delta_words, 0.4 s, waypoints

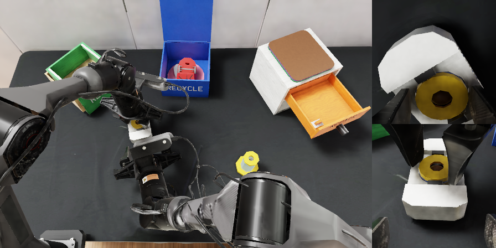R -133 671 267, -28 48 83, 95 0 31, 76. L -158 674 345, 0 100 1, 96 0 -29, 46. Camera 718, -3 90 44, 100 3 0

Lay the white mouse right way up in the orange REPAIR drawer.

R right 40 up 66 near 5 tipnear 6 ccw 1 tipleft 7 open 1 L right 1 tipaway 0 close 1
